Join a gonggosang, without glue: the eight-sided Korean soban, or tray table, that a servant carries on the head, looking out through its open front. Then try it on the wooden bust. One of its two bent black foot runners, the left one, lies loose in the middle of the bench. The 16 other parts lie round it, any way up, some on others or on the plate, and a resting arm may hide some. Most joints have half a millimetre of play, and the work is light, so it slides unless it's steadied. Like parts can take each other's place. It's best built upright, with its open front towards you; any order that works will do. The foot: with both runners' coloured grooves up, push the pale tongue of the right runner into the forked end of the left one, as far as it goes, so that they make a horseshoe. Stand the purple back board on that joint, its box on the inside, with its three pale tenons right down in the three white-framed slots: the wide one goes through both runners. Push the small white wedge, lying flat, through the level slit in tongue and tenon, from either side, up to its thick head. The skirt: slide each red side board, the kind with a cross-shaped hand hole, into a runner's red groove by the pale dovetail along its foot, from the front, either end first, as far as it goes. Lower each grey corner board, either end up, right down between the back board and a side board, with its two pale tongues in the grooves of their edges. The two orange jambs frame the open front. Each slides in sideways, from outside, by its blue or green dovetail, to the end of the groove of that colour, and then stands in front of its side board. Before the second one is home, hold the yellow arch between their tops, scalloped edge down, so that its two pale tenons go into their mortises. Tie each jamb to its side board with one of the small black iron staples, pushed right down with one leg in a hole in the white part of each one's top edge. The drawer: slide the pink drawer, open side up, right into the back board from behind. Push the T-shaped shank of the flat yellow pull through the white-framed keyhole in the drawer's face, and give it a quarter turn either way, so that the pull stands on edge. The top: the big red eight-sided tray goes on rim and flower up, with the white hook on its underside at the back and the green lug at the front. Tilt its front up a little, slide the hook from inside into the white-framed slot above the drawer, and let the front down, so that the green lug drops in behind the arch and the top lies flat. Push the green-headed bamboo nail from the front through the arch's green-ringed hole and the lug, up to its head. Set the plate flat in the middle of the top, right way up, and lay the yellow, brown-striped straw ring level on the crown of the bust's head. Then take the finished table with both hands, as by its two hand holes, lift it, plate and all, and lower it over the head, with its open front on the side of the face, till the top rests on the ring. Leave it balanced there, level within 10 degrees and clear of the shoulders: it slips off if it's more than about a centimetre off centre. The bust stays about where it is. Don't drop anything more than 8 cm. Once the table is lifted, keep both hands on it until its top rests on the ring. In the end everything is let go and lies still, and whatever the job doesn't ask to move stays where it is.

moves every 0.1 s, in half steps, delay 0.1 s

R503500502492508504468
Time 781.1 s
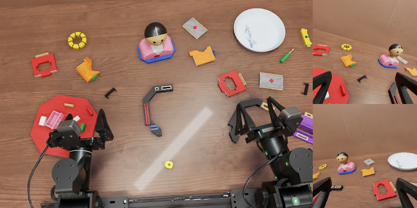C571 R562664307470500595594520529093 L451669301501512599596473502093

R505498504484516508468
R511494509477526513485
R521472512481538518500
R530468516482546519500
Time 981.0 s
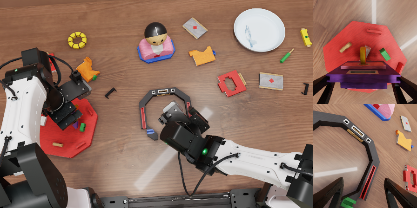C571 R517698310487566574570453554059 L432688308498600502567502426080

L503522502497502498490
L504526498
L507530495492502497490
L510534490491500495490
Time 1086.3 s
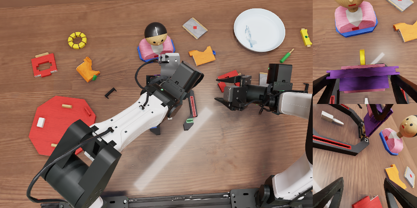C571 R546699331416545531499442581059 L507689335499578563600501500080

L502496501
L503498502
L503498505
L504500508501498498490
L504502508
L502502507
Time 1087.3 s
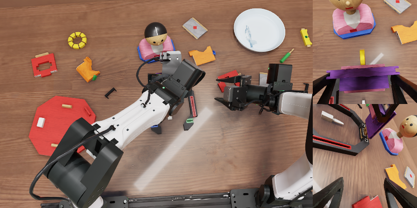C571 R546699331416545531499442581059 L509689337500577563600500500080

L499504502
L499504502
L499504502
L499504502
L499504502
L497504500
L497504500
L498504499
L498504499
L498504499
L498504499
L498504499
L498504499
L498504499
L498504499
L498504499
L498504499
L498504499
hold
L503500500
L507496498499504502490
L507494498
L507494498
L507494498
L507494498
L507496498
L506496499
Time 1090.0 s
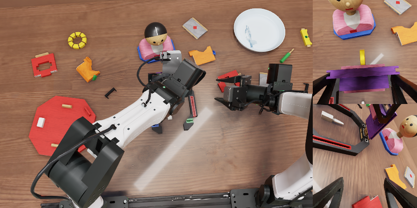C571 R546699331416545531499442581059 L509689337500577564600500501080

L503496500
L503496500
L503496500
L503496500
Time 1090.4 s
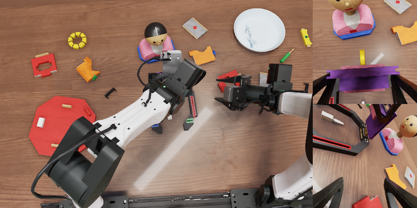C571 R546699331416545531499442581059 L509689337499577563600501500080

L502494501
L503492502
L503490502
L503490502
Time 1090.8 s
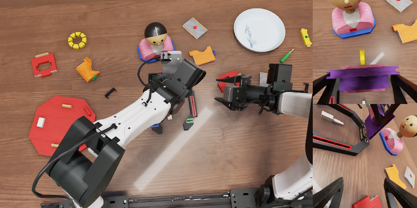C571 R546699331416545531499442581059 L509689337499578563600501500080

L502490504
L502490504
L502492501
L502494501
L499494502
L499494502
L499494502
L500494500
L500494500
L500494500
L499494502
L498496503
L498498503
L498500503504502498490
L499502502
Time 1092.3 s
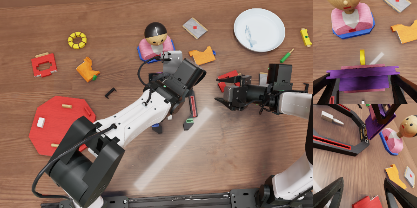C571 R546699331416545531499442581059 L509689337500578563600501499080

L497504498
L493512492
L492512491
L492514491
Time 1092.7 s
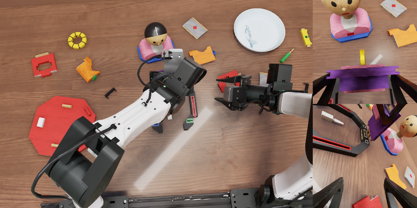C571 R546699331416545531499442581059 L510688338502576565600499499080

L492514491
L492512491
L493510492
L495506496
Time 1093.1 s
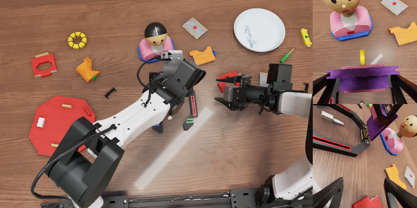C571 R546699331416545531499442581059 L510689337501576564600500498080

L497504498
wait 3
L499502502
L499506502
L500508503
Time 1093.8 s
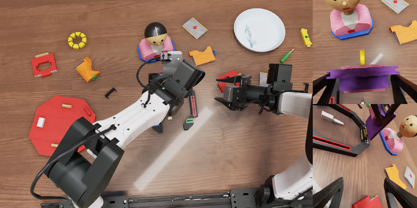C571 R546699331416545531499442581059 L509689337501577564600500498080

L499510502
L499510502
L500510500
L500510500
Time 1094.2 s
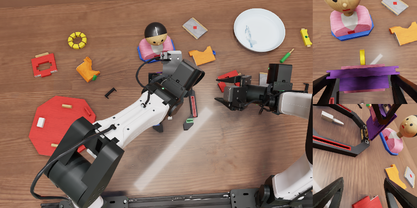C571 R546699331416545531499442581059 L509689337502576565600499498080

L498510499
L498510499
L498510499
L500508500
L500508500
L500508500
L500508500
L500508500
L500506500
L500506500
L500506500
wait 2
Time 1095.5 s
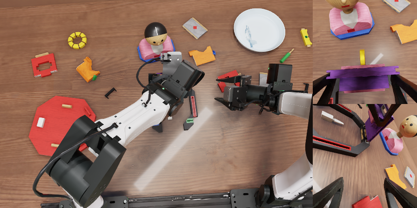C571 R546699331416545531499442581059 L509691337501577564600500498080

L500494500
L500494500
L500496500
L500494500
L500496500
L500496500
L500496500
L500496500
L500496500
L500500500500498500490
L500504500
L499508502
L499512502498498499490
L499516502
L499520502
L497520500
L498520499
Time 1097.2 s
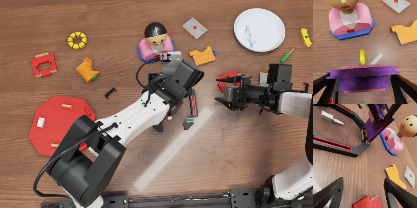C571 R546699331416545531499442581059 L509691338502577564600499498080

L497520498
L497518498
L497518498
L498518499
L498518499
L498512499
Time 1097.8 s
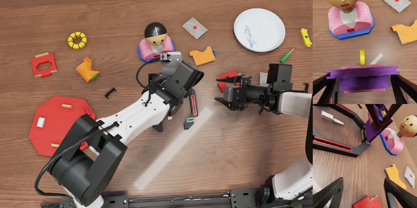C571 R546699331416545531499442581059 L509692338501577564600500498080

L498506499
L498506499
L498504499498500499514
L498504499498500499513
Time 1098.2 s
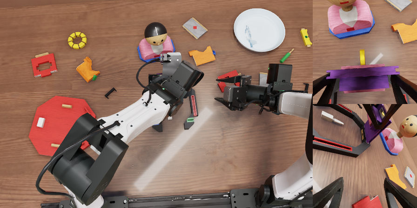C571 R546699331416545531499442581059 L509692338501577564600500499080

L498504499498500499512
hold
L503496500
L503496500
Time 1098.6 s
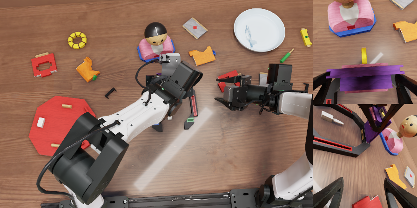C571 R546699331416545531499442581059 L509694338501578563600499499092

L500482497503500502500
L496470492506498502500
L497464488
L496460486
R497486510494506495500 L497452485507498501500
R494472521487510490500 L501448480507500501500
R491470521477518487464 L500444474506500499500
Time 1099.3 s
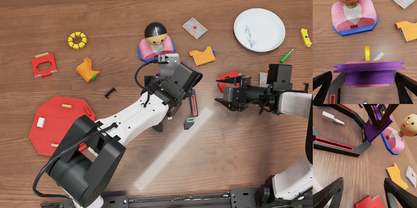C571 R546700331417547530500445584059 L508692336500578563600500500092

R487466520476520486464 L497440472506500499500
R484476508467526487482 L503438480512512494500
R482482503464530484500 L510436485516526490500
R479480501464534484500 L506442489517540488500
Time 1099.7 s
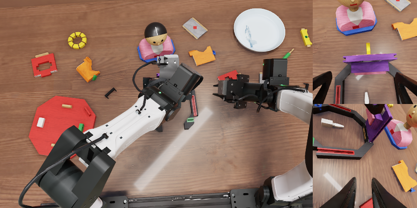C571 R543698330423557527503461592024 L507686333502577564600498498092

R478476503467538484500 L500448490519548489500
R474476500468542485500 L491460493517552491500
R473476499470546484500 L489470491518556494500
R471478495471550485500 L489480494518560494460
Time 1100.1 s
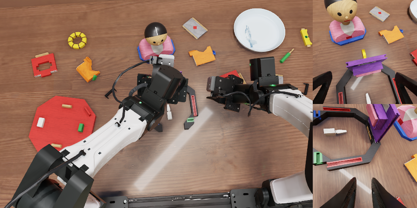C571 R537697326432569524513479597023 L505681332521569569597491479092

R469476494474552484500 L492484494518562494460
R466476491478556485500 L494502495516562492460
R465476490483558486500 L498516493516564492472
R463474489486562489500 L498522493516566492483
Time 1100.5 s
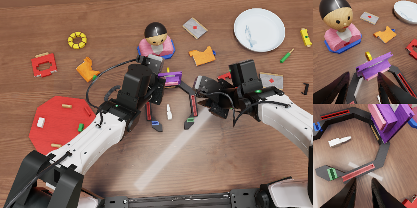C571 R531697322442578524528491596023 L500681333538563568591489460041

R464476487487566490500 L499528492515566491500
R464476487493568492500 L503516502520566491500
R462472490499570494500 L507496513527566488500
R463476491502572497500 L506498515528566487500
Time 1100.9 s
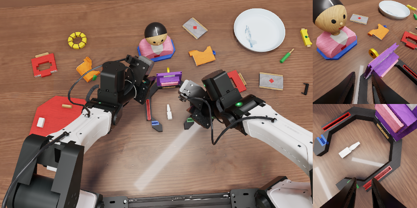C571 R522696314457585529551497586023 L493687335559555559576488436025

R465482493505574497500 L505494519532568485500
R464480497512574502500 L505494517534568483500
R463478499516574505500 L507498511532566482500
R463480504521572512500 L511496506532566482500
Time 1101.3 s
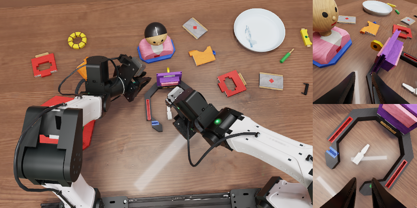C571 R514696308469587539572495569023 L489694338577546544555488417025

R461476507526570518500 L511494506533564481500
R464474510528568522500 L513486510539562480500
R466474511530566526500 L513480513543560478500
R484486508531562525500 L516474512545554479500
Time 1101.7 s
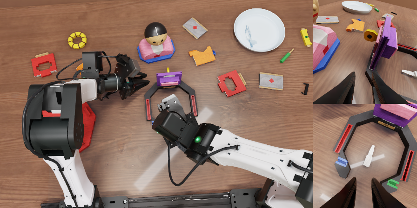C571 R509697304477583551586493550023 L488699338588540525533486407025

R499500504533558523500 L516468515549544480500
R507498508529548521500 L518472504544530484500
R515502510525540517500 L517480495532518489500
R517500511521530512500 L516486487518510494500
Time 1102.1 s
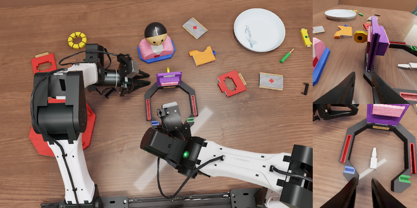C571 R505697302482573566597500526023 L489700338595531508510495401025

R518506509515520504500 L514488488508506493500
R521512506508514499500 L512488489503506492500
R521516506505508494500 L509482495505504494500
R521518506503506492500 L510482497505504494500
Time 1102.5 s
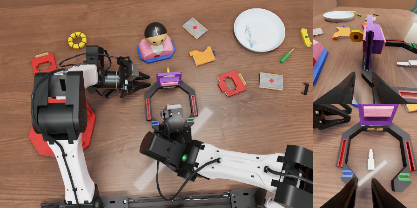C571 R506698302485570570598503518023 L489701337595531508509498400025

R522520507503506492500 L510482497505504494500
R522520505502504494500 L510482497505504494500
R519516505502504494500 L510482497505504494500
R516510505502504494500 L507486498504504495500
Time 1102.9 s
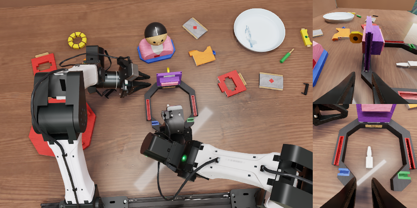C571 R507700302486570570598502518023 L489700337595529507508498400025

R513508506504504495500 L506488499
R513508506504502495500 L502490501
R513508506504502495500 L500492503
R513508506504502495500 L500494503
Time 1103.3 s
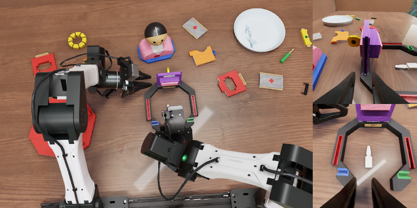C571 R507700302486571570598502518023 L490700336596527506507499400025

R512504504504502495500 L499494504
R509502505504502495500 L499494504
R506498505 L499494504
R505498504 L499494507
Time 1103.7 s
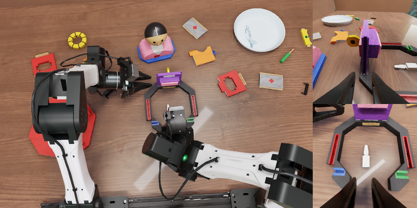C571 R508701302487571570598501517023 L490700336596527506507499400025

L501494506
L499494504
L500496503
L500496503
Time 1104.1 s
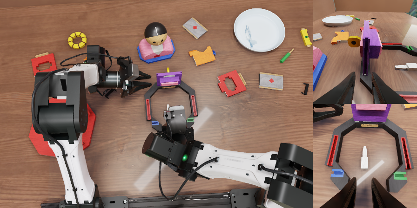C571 R509701303488570571599499517023 L490699336596527506507499400025

hold
hold
hold
hold
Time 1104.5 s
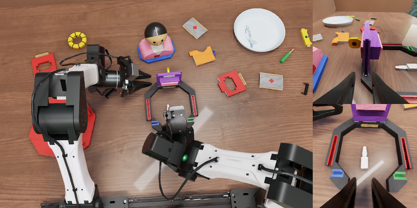C571 R509701303489570571599499517023 L490699337596527506507500400025

hold
R496516515497498500500
R493528528
R494532526494496501500
R494532518494494498500
R492526514494494501500
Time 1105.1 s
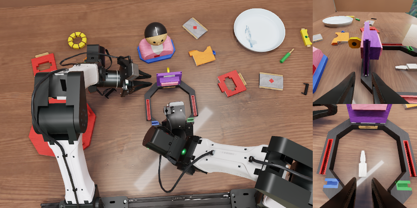C571 R509704307489570571599499516023 L490699337596527506506500400025

R491524511496494499500
R493520509494496501500
R491518508
R490516510
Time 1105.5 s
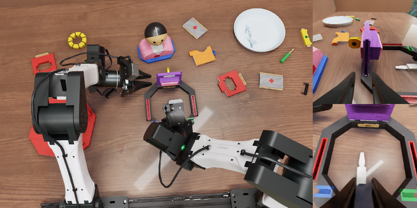C571 R509708310490571570599498517023 L490699337596527506506500400025

R487512507
R487510510
R487508510
R487506510
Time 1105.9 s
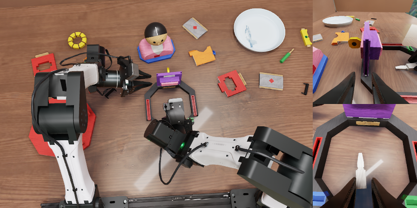C571 R509710311490571570599498517023 L490699337596527506506500400025

R488504506
R489504501
R487504500
R487504500
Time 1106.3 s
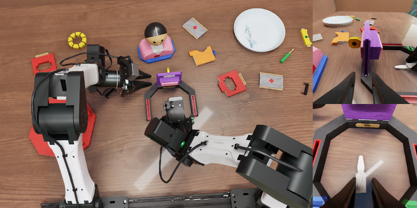C571 R509710312490571570599498517023 L490699337596528506507500400025

R487504500
R488504498
R488504498
R488504498
R490504497
